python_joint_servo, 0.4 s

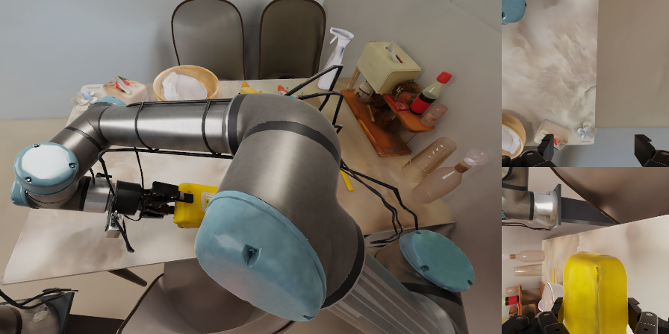R joints 152 -39 60 -52 -115 76, 233 67 103, 0 -88 -47, -1 47 -88, 68. L joints 72 -126 113 -102 -81 -16, 375 479 421, 45 1 -89, 1 100 2, 88. Camera -50 -17 661, 56 -15 -81, -16 -98 8
right.servo_j([2.652, -0.681, 1.041, -0.900, -2.001, 1.325])
right.gripper.move(0.068)
left.servo_j([1.249, -2.198, 1.965, -1.786, -1.416, -0.274])
left.gripper.move(0.088)

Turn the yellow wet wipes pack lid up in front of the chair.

right.servo_j([2.658, -0.600, 1.020, -0.959, -1.996, 1.329])
right.gripper.move(0.087)
